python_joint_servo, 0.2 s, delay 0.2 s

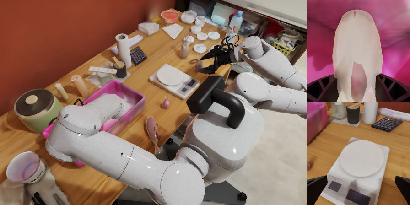R joints 11 55 -6 -128 55 31 48, 263 -412 185, 75 31 -58, 40 -92 2, 89. L joints 154 70 -126 -99 18 39 -65, 555 247 98, 63 53 -58, -65 76 0, 41. Camera -28 321 868, 39 -45 -81, -76 -65 0
right.servo_j([0.190, 0.967, -0.099, -2.243, 0.959, 0.540, 0.841])
right.gripper.move(0.089)
left.servo_j([2.691, 1.227, -2.205, -1.721, 0.321, 0.674, -1.128])
left.gripper.move(0.041)

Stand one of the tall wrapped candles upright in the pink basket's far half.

left.servo_j([2.697, 1.234, -2.202, -1.718, 0.321, 0.674, -1.130])
left.gripper.move(0.066)
